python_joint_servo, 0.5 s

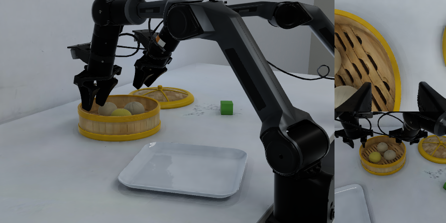R joints 34 134 -126 -21 56 43, 520 -18 100, 51 5 -86, 0 -100 -5, 41. L joints -15 129 -122 5 69 -15, 519 184 94, 28 0 -96, 0 100 0, 41. Camera -192 984 387, 51 -81 -29, -85 -53 0
right.servo_j([0.586, 2.342, -2.201, -0.369, 0.986, 0.753])
right.gripper.move(0.041)
left.servo_j([-0.265, 2.257, -2.126, 0.091, 1.199, -0.264])
left.gripper.move(0.041)

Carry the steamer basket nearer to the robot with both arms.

right.gripper.move(0.040)
left.servo_j([-0.265, 2.258, -2.124, 0.092, 1.185, -0.265])
left.gripper.move(0.042)
